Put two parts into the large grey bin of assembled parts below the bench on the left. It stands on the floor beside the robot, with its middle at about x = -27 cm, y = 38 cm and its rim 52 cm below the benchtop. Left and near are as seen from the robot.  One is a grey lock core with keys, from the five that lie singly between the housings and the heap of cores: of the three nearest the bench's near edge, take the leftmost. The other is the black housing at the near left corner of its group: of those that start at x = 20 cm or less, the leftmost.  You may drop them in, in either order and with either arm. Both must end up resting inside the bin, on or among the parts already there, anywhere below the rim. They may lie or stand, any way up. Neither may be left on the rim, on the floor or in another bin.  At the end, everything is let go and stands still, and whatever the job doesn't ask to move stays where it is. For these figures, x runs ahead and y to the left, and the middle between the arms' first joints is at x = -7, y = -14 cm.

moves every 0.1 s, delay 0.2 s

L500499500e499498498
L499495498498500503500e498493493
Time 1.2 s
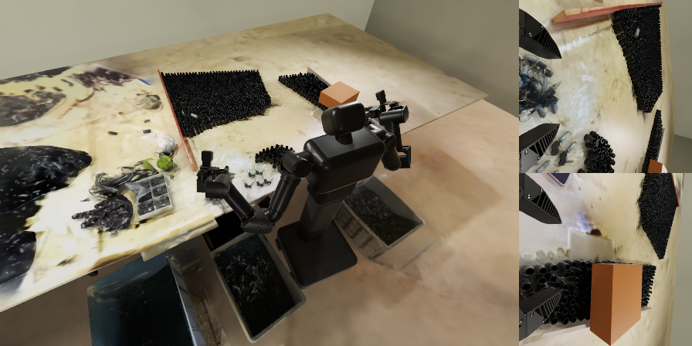C554 R670733543447559561575498566094e701744445 L448733437515556582598500482095e505738357

L498489497495500506500e495485487
L500483498493502509500e491476482
L503480501492503511500e489468479
L506479506490505512500e487461478
L512480513488507513500e483455481
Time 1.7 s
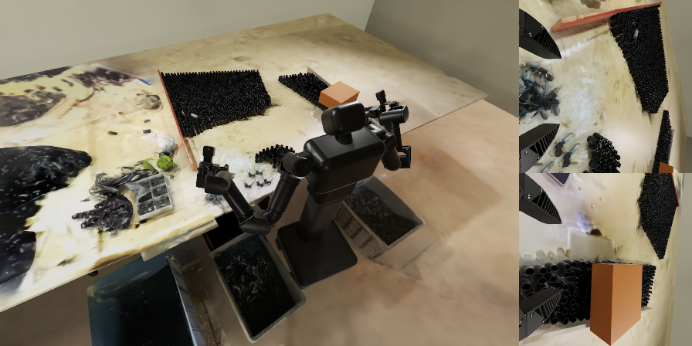C554 R670733543447559561575498566094e701744445 L447727437509563577597510480095e501730353

L520483521487510513500e481451485
L529489528487513512500e479448491
L537498534487515511500e478447499
L546509536487517509500e477449507
L556519535486519507500e476453515
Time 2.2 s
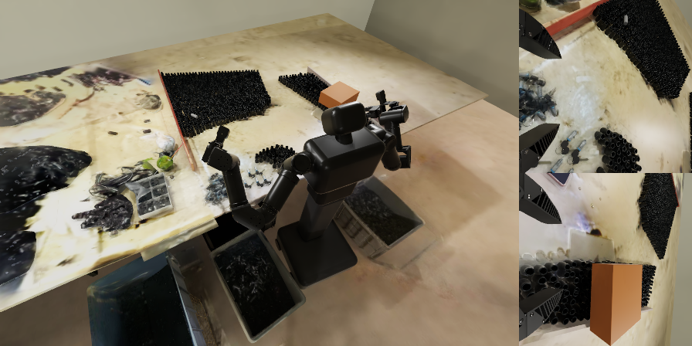C554 R670733543447559561575498566094e701744445 L459719450506578562587525458095e492707348

L563528531487520504500e475459522
L569534525488521501500e476466527
L571538515488520499500e478474531
L572539507489519498500e479482533
L570537499490518496500e482489532
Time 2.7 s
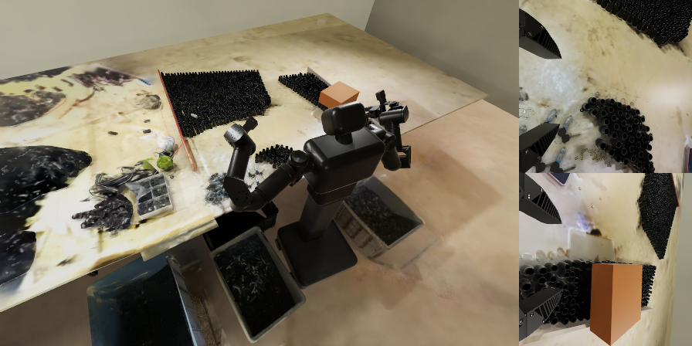C554 R670733543447559561575498566094e701744445 L492732464519590540565519427095e480688358

L564533492491516495500e485494529
L556528489493513494500e489499525
L546521488494510495500e492502520
L534515489496508496500e494502515
L520509493498505498500e497501507
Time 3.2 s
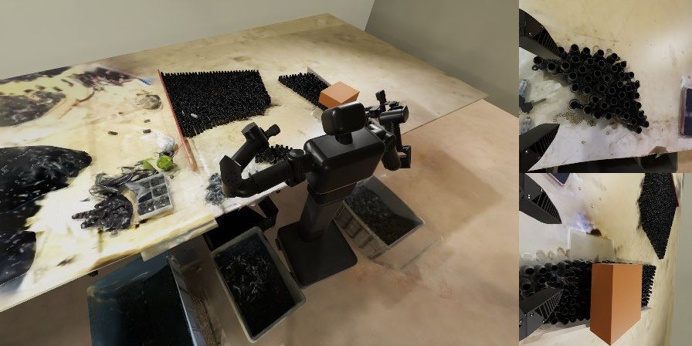C554 R670733543447559561575498566094e701744445 L524748461535591519544502410095e473684372

L508504496e499501503
L502501498
hold
hold
hold
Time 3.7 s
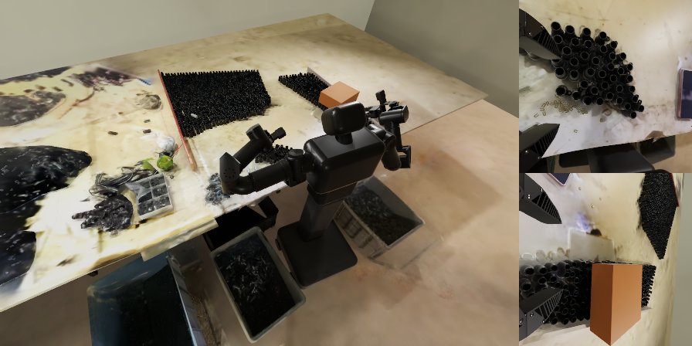C554 R670733543447559561575498566094e701744445 L528749459537591517541500409095e472684375

L499501499500496500460
L499503499500493500460
L498504500500492500460
L499504499500491500460
L499504499500491500467
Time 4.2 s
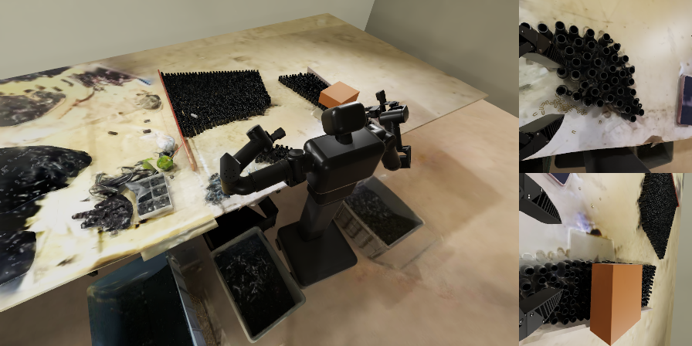C554 R670733543447559561575498566094e701744445 L527751459536591520549500413058e472684374

L499505500500492500477
L499509500500496500489
L500513500
L500511499
L500511499
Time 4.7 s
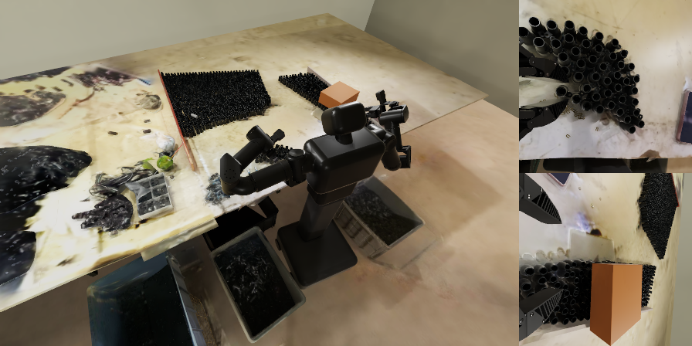C554 R670733543447559561575498566094e701744445 L527755459534591524557501418026e472685374

L500512500
L500510499
L500507499
L500504500500499500474
L500502500500499500474
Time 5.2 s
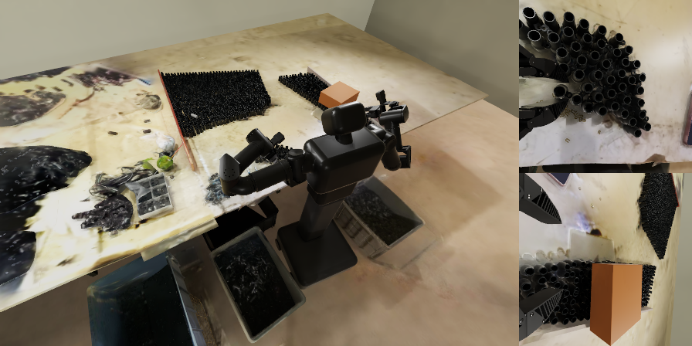C554 R670733543447559561575498566094e701744445 L527759459533591524557501418022e472685374

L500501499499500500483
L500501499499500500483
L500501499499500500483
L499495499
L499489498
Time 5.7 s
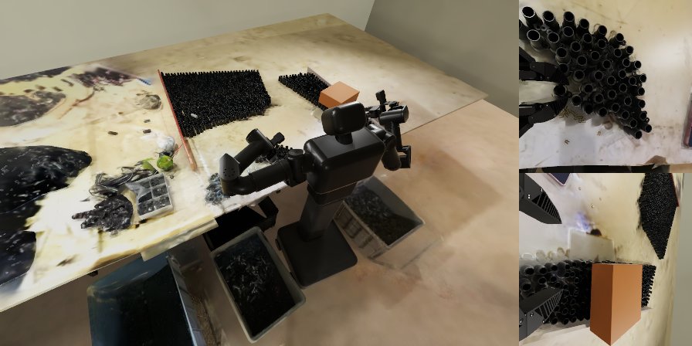C554 R670733543447559561575498566094e701744445 L527759459533591523558500418018e472685374

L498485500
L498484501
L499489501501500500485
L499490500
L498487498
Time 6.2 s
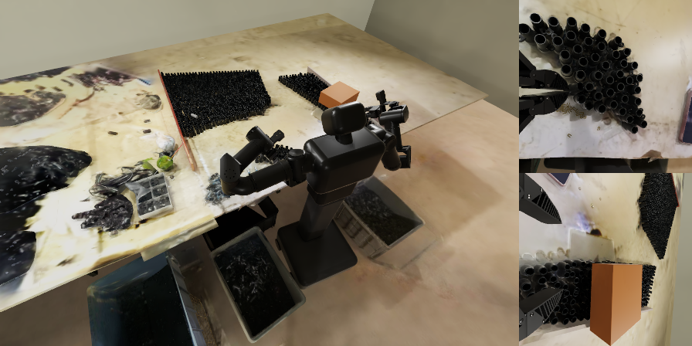C554 R670733543447559561575498566094e701744445 L527753458534591523558500418000e472684374

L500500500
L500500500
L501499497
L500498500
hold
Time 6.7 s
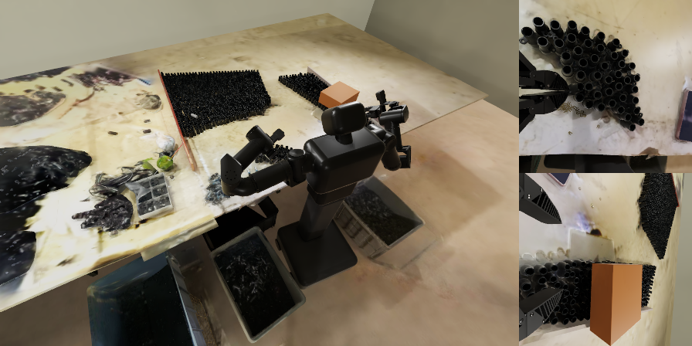C554 R670733543447559561575498566094e701744445 L526751457534591523558500418000e474683370

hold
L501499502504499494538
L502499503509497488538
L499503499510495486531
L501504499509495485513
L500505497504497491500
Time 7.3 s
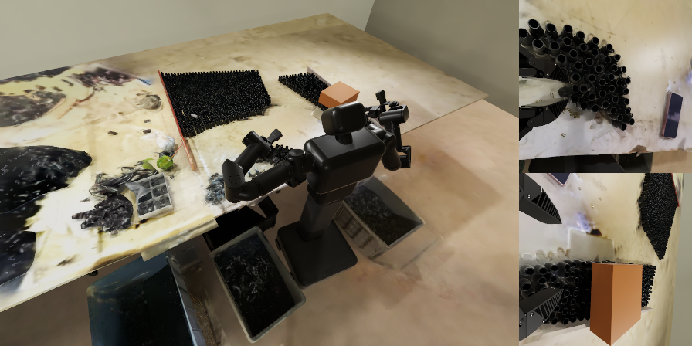C554 R670733543447559561575498566094e701744445 L528750460547580537560502420036e479680361

L498504497500499497500
hold
hold
hold
hold
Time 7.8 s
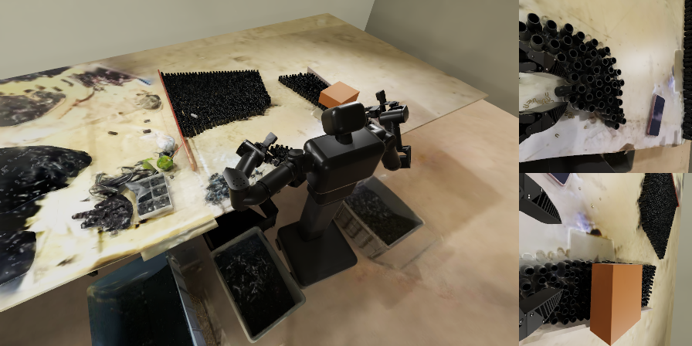C554 R670733543447559561575498566094e701744445 L527751459550577539562500421037e482679356

L504501504497500503463
L508502508495501507463
L509498508497503506473
L508497509497503506492
L508499511496502507500
L511498512496503508500
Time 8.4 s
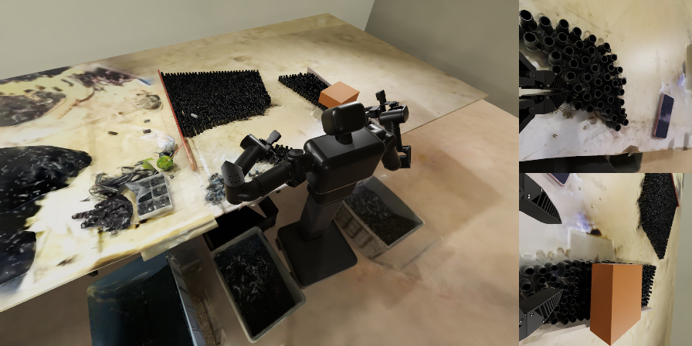C554 R670733543447559561575498566094e701744445 L530752461544584532561498421000e476682367

L506497508498501505500
L506496510498502505500
L507499510496501507500
L508498510498502505500
L502501506
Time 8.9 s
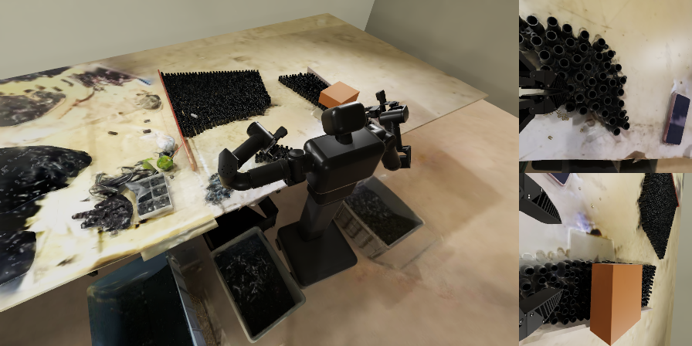C554 R670733543447559561575498566094e701744445 L535752465535591524559499419000e469688385

L499505503
L500507500
L500506498
L499503497
L498501496
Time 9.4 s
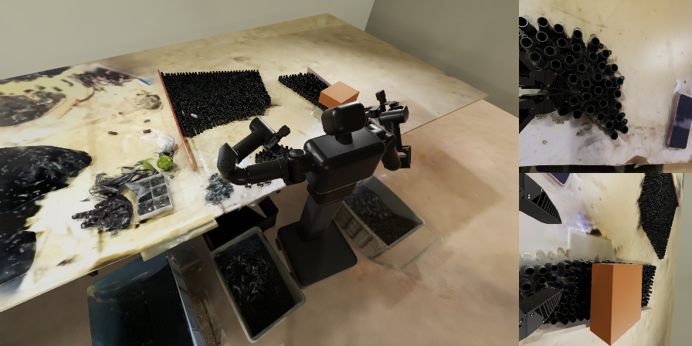C554 R670733543447559561575498566094e701744445 L535754467533591524558500418000e468690393

L497500495
L496500493
L496500493
L496500493
L497500493
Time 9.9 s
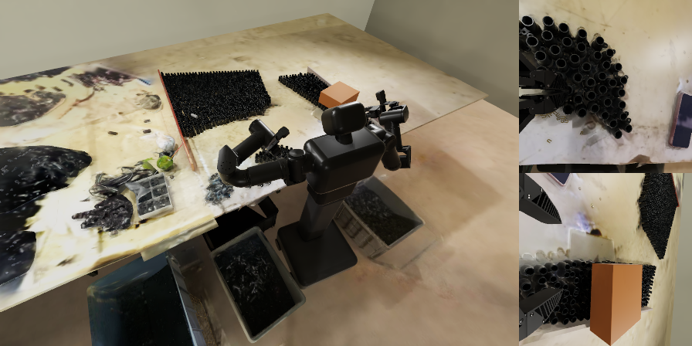C554 R670733543447559561575498566094e701744445 L533754464533591524558500419000e469689389

L497499494
L497495495500500500519
L497490496500500500519
L497491499500500500538
L497495499500500501529
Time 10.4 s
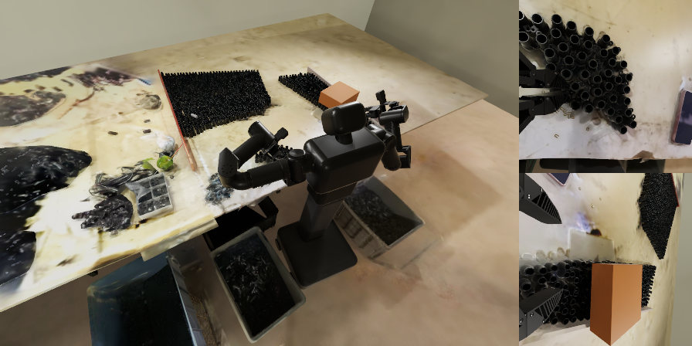C554 R670733543447559561575498566094e701744445 L532752461534591523558499418018e470687384

L497497499501500501519
L498497499501500500507
L497498499
L497498499
L498498498
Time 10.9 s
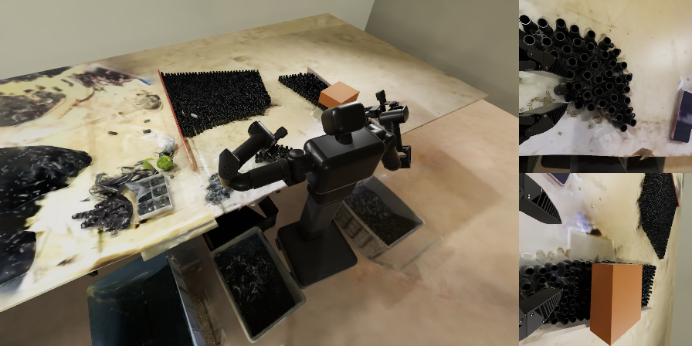C554 R670733543447559561575498566094e701744445 L531751461534591523558499418041e470686382

L498498498
L497497499
L497497499
L498498500
hold
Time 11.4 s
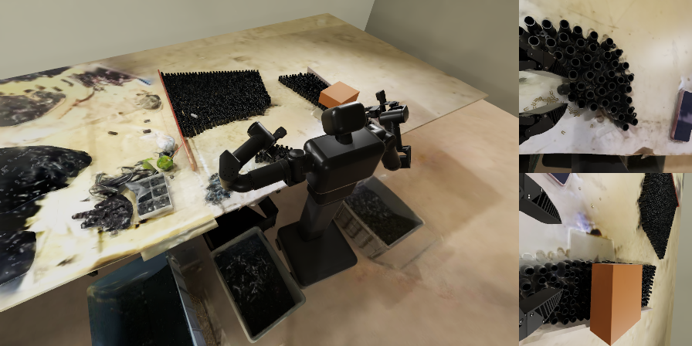C554 R670733543447559561575498566094e701744445 L529750460534591523558499418041e471686380

hold
hold
L505501501
L510503502
L513504502
L511503503
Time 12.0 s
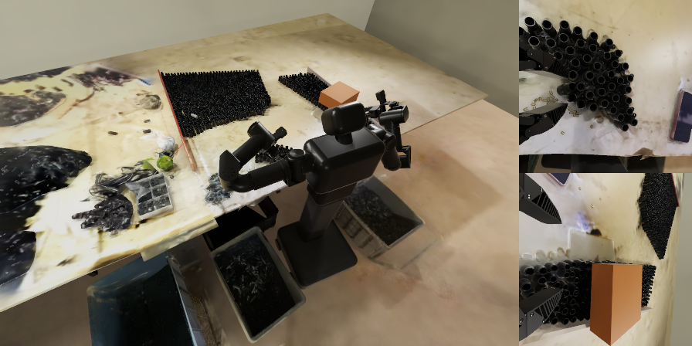C554 R670733543447559561575498566094e701744445 L531751460534591523558500419041e470686381

L509502503
L508502503
L508503503
L507503502
L506502500
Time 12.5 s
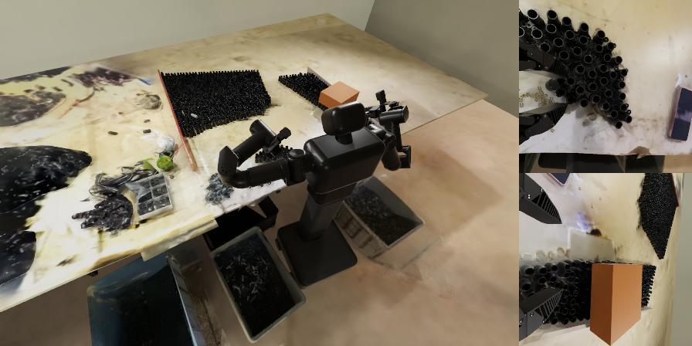C554 R670733543447559561575498566094e701744445 L536752461533591524558500418041e469688388

L503504500
L501506500
L501507500
L501506499
L501505499
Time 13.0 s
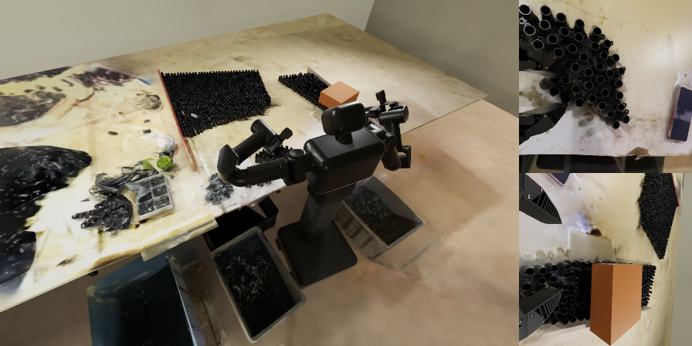C554 R670733543447559561575498566094e701744445 L538754462533591524558500419041e468689390

L500505499
L500503499
L500502496
L499501496
L499501497
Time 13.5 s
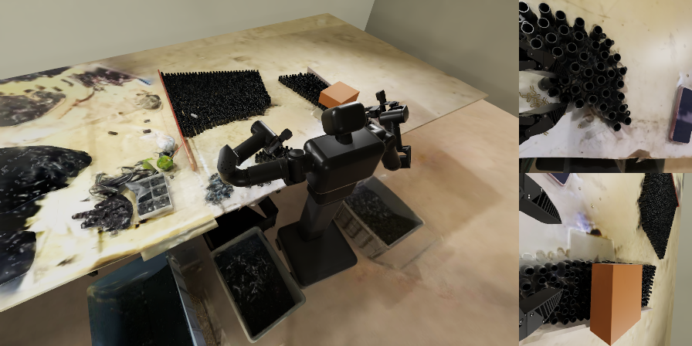C554 R670733543447559561575498566094e701744445 L538755461533591524558500418041e469689390

L499501497
L499501496
L499501496
L499501496
L499501496
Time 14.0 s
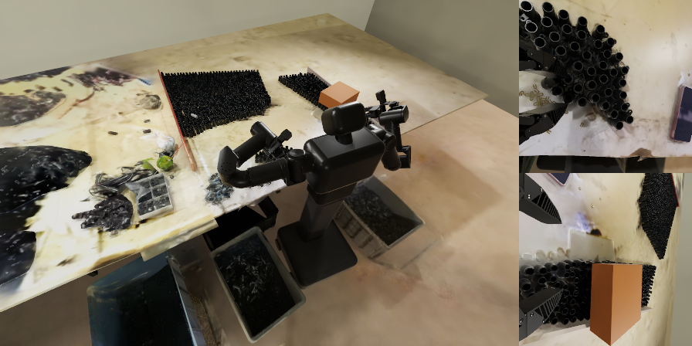C554 R670733543447559561575498566094e701744445 L537755460533591524558500418041e469688387

L498501496
L498500496
L499500496
L499501497
hold
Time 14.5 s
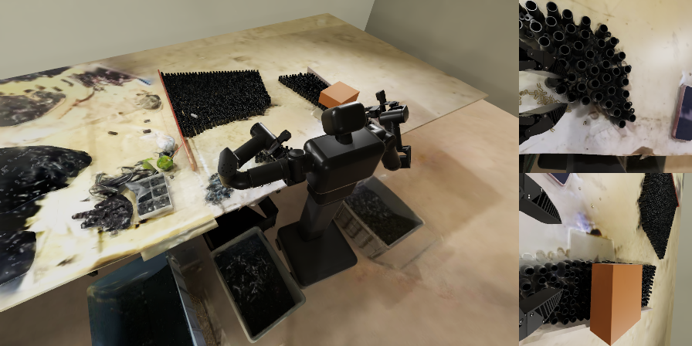C554 R670733543447559561575498566094e701744445 L536755459533591524558500418041e469688385

hold
hold
hold
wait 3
L496496500500503500487
L491492501500506500487
